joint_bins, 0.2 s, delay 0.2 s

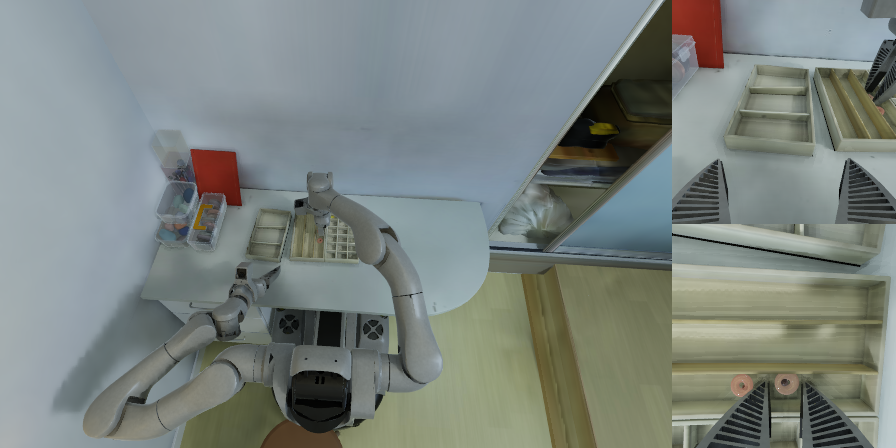R joints 30 13 -132 -51 65 -43 63, 583 58 23, 9 0 -100, 100 3 9, 31. L joints 155 56 -67 -168 -115 31 56, 374 258 68, 78 -4 -63, 0 -100 7, 119. Camera -165 -32 1220, 55 2 -84, 6 -100 1

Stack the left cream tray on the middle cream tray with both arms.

129 128 128 127 128 128 128 67 128 128 128 128 128 128 128 253
